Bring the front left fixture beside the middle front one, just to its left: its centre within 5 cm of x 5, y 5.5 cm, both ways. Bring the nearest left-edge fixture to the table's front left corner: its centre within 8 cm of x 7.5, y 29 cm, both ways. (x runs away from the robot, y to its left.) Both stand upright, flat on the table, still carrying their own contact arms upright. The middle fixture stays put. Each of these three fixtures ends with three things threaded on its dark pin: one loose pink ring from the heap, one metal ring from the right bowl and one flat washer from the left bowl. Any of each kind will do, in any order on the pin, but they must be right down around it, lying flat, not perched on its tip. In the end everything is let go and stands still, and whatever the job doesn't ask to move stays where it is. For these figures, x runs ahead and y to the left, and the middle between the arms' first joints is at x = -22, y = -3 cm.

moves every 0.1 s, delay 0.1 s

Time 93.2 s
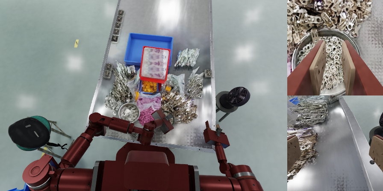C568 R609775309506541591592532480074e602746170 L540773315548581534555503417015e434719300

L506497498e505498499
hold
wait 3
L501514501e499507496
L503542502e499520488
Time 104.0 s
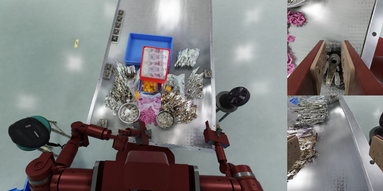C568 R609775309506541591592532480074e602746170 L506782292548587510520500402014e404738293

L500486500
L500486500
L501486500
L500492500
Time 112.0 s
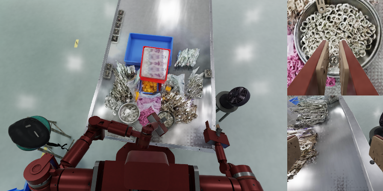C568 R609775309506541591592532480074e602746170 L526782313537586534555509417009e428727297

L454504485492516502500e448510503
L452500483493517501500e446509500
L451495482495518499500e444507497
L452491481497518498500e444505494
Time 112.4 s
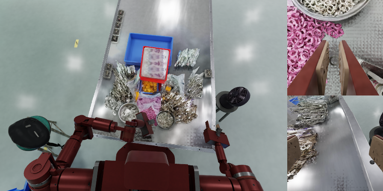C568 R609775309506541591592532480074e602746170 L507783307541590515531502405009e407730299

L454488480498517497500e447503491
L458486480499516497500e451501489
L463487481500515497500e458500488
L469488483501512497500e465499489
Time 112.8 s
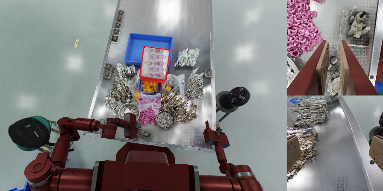C568 R609775309506541591592532480074e602746170 L489777299547588502505499400009e386732297

L477491487501509498500e474498491
L487495493501505499500e486499495
L495498498e495500498
hold
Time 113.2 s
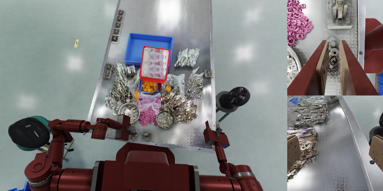C568 R609775309506541591592532480074e602746170 L481774295549587498494501400009e377731294

hold
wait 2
L502504500e502502499
L507513500e506506498
L508515499e506507497
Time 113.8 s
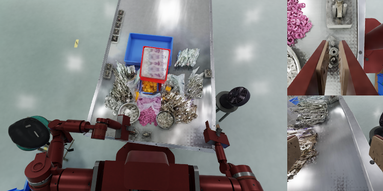C568 R609775309506541591592532480074e602746170 L481775295549587498494500400009e377732293

L505508499e504504498
L502502500
hold
hold
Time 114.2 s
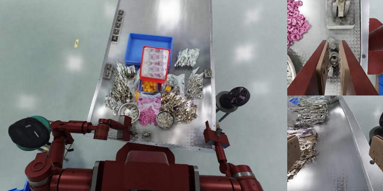C568 R609775309506541591592532480074e602746170 L482778295549587498494500400009e378733292

hold
L501501499
L502502499
L502501500
L501501500
L500503500e503509493
L500503500e503510492
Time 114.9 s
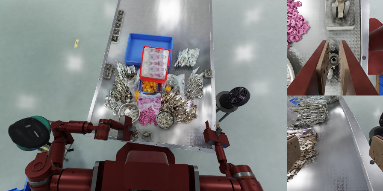C568 R609775309506541591592532480074e602746170 L483779295549587497494500400009e378734292

L501502499
hold
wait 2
L499500502
L499500502
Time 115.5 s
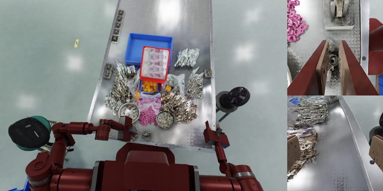C568 R609775309506541591592532480074e602746170 L483780295549587497494500400009e379736290

L500502501
L500503501
L500503500
L500503500e503509492
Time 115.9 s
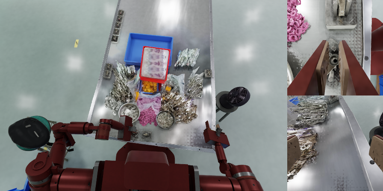C568 R609775309506541591592532480074e602746170 L483780295549587497494500400009e379736290

L500504500e504511491
L501504499
L500502499
hold
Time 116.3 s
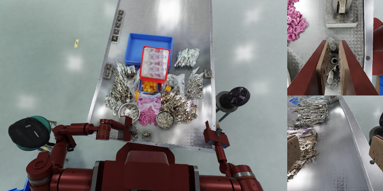C568 R609775309506541591592532480074e602746170 L483782295549587497494500400009e380739288

hold
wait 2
L500501500500500500507
L500500500500500500507
hold
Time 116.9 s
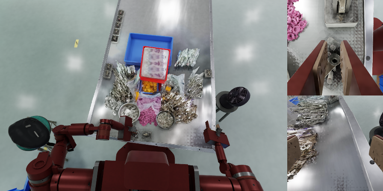C568 R609775309506541591592532480074e602746170 L483782295549587497494500400013e380739288

hold
hold
hold
L500494500
L500488500
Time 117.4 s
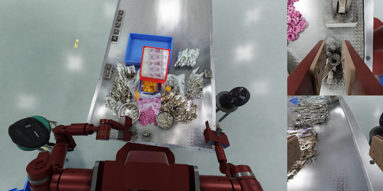C568 R609775309506541591592532480074e602746170 L483782295549587497494500400015e380739288

L500492501
L501498500
hold
hold
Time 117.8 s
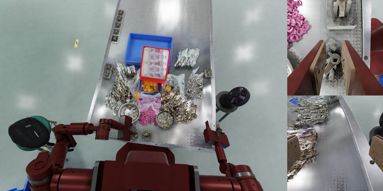C568 R609775309506541591592532480074e602746170 L483779295549587498494501400015e380738289

L500496500500500500540
L500492500500500500540
L500494500500500500535
L500498500500500500519
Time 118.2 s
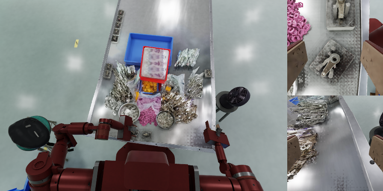C568 R609775309506541591592532480074e602746170 L483778295549587498494500400062e380738289

L500500500500500500505
hold
hold
L504501507500498501500e506500503
L515505524499491502500e521500508
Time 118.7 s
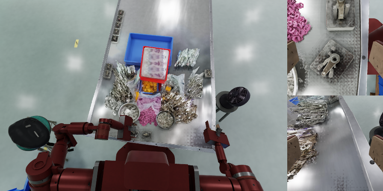C568 R609775309506541591592532480074e602746170 L483778296548587498495500400074e382737290

L528508541499484503500e537499513
L536508549499480504500e549497515
L537506548500479505500e553495514
L531503538500482504500e546494510
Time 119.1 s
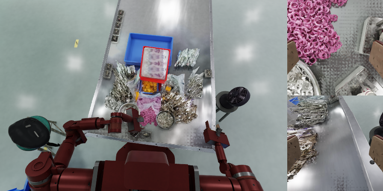C568 R609775309506541591592532480074e602746170 L495781312543590507520498402074e396737294

L520501523500489502500e529495505
L508500509500496501500e512498502
L501500502
hold
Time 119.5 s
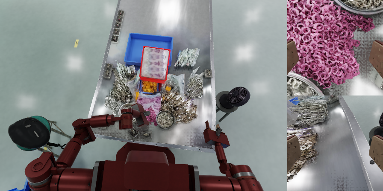C568 R609775309506541591592532480074e602746170 L503781320539591513533499406074e407735296

hold
hold
L499500501500500500460
L498500502500500500460
L499500501500500500465
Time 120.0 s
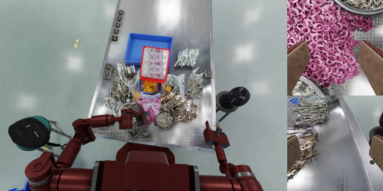C568 R609775309506541591592532480074e602746170 L503781320539591513533499406044e407735296

L500500500500500500477
L500500500500500500491
hold
hold
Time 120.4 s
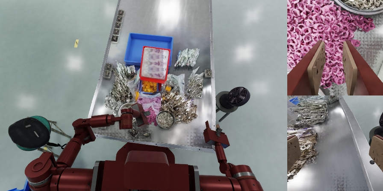C568 R609775309506541591592532480074e602746170 L503781320539591513533499406016e408735296

hold
L496505505499501504500e504497503
L486515513496502511500e514489508
L479518517493503516500e520484512
L483512513493502513500e518485510
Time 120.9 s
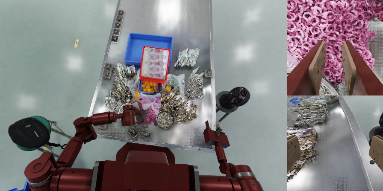C568 R609775309506541591592532480074e602746170 L498786325528595509531500405016e410733297

L494503505497501505500e508493505
hold
hold
hold
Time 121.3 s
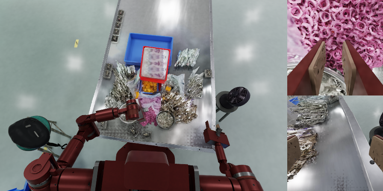C568 R609775309506541591592532480074e602746170 L495788327521598505530499405016e414730299

hold
L500501499
L501503499
L501503498
L501503498
L501502499
L500502499
L500503499
L500503500e497496503
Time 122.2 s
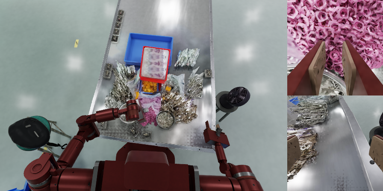C568 R609775309506541591592532480074e602746170 L496789326521598505530498405016e414730299

L500502500e497495504
L499502501
hold
hold
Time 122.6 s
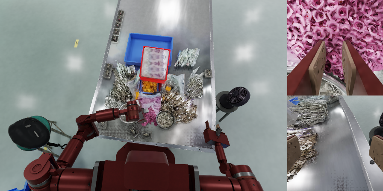C568 R609775309506541591592532480074e602746170 L496790326521598505529499404016e414729300

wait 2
L500501500
L500502501
L500503501
L500503500
L500503500
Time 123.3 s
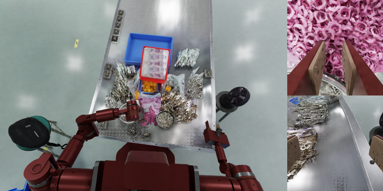C568 R609775309506541591592532480074e602746170 L496790327521598505530499405016e414729300

L500504500
L500504500
L500502500
hold
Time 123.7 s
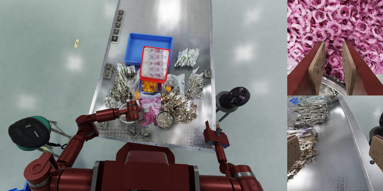C568 R609775309506541591592532480074e602746170 L496791327521598505530498405016e414730300

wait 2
L500501500500500500491
L500501499500500500491
L498502499
hold
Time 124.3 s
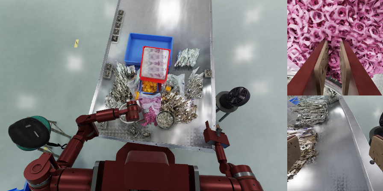C568 R609775309506541591592532480074e602746170 L496791326522598505529498404010e414729300

hold
L500499500
L500496500
L500491501
L500487500
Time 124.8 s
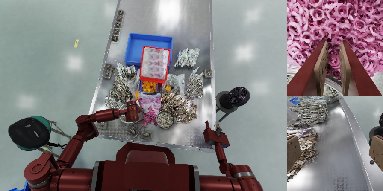C568 R609775309506541591592532480074e602746170 L496791326521598505530498404010e413729300

L500486500
L500486500
L501490500
L501496500
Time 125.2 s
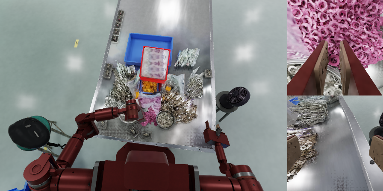C568 R609775309506541591592532480074e602746170 L495785326521598505530499405010e413727301

hold
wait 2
L495500499e495501500
L480501498498502499490e480505498
L461501495497504497490e460510494
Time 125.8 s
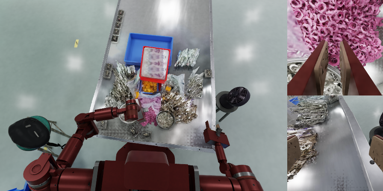C568 R609775309506541591592532480074e602746170 L494784326521598505529498404010e410728301

L443500492497504497491e443513488
L430498488498505497491e433512481
L422494483499507497491e426508474
L418490478501507498491e424503467
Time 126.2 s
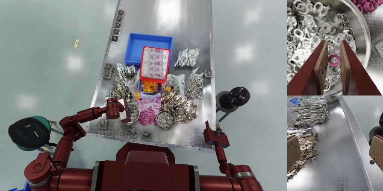C568 R609775309506541591592532480074e602746170 L469783323526597500520494402010e387732296

L419487474502507500491e428498461
L426486471503508501491e437493460
L437486472504507502491e447490462
L453488477503505502491e461489470
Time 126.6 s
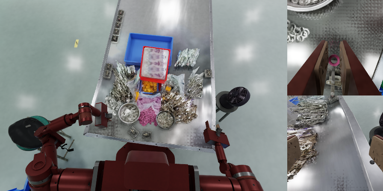C568 R609775309506541591592532480074e602746170 L437777314527596500508498400010e359731283

L472493485502503502491e478493482
L489498494e492497493
L498500499
hold
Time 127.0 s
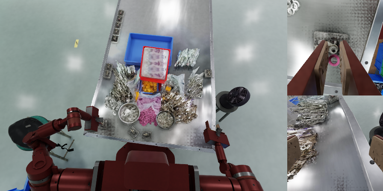C568 R609775309506541591592532480074e602746170 L427775309525597502505500400010e349728276

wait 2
L501504500e501501499
L504513501e503505498
L505515501e503506497
L502508500e502503498
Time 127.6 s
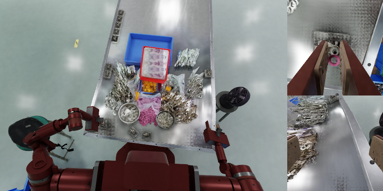C568 R609775309506541591592532480074e602746170 L427778309524597502505501400010e350729275

hold
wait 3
L500501500
L500503500
L500504500
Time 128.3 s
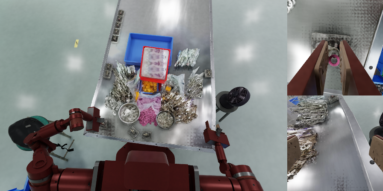C568 R609775309506541591592532480074e602746170 L427779309524597502505501400010e350730275

L500503501
Le504506498
Le504506498
hold
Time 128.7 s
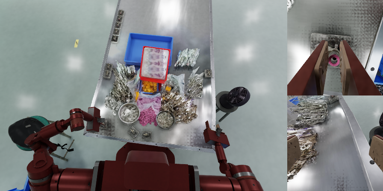C568 R609775309506541591592532480074e602746170 L428781309525597502505500400010e351731274

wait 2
L500500499
L501500499
L501502500
L500503500
L500504500
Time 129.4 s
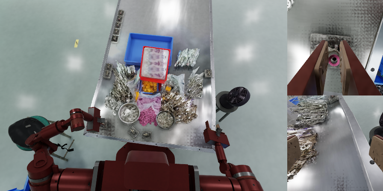C568 R609775309506541591592532480074e602746170 L428781309524597502505501400010e351732274

L500504500e505509495
L500503500e506510495
L501503499
L501502499
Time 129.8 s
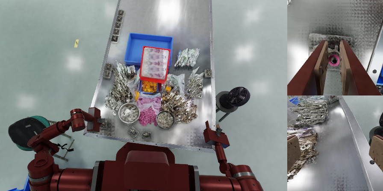C568 R609775309506541591592532480074e602746170 L428782309525597502505501400010e352734272

hold
hold
hold
L500500500500500500514
L500500500500500500507
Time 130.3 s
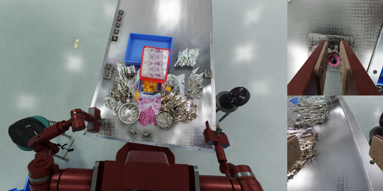C568 R609775309506541591592532480074e602746170 L428783309524597502505500400014e352735272

hold
hold
hold
hold
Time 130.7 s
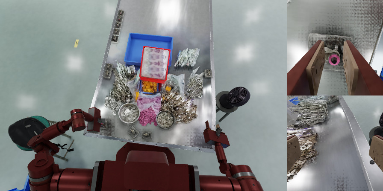C568 R609775309506541591592532480074e602746170 L428783309524597502505500400017e353735272

hold
L500494500
L500488500
L500486500
L500485500
L500488500
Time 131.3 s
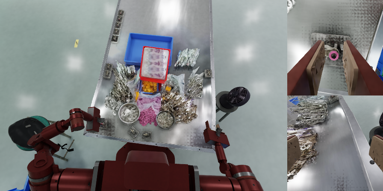C568 R609775309506541591592532480074e602746170 L428779309524597502505500400017e353734274

L500489500e506504503
L500487500e507504504
L501486500
L500486500
